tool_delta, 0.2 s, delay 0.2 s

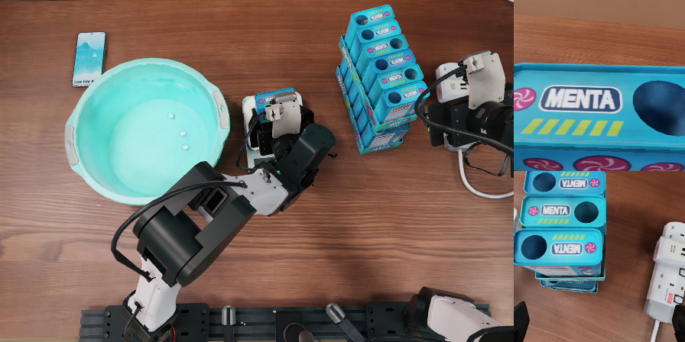R 311 666 321, -18 78 60, 96 0 29, 88. L 25 819 392, -20 35 91, 98 1 21, 80. Camera 903, -2 95 30, 100 2 0

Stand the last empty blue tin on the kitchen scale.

R500500500500500500501 L500499500501501498508
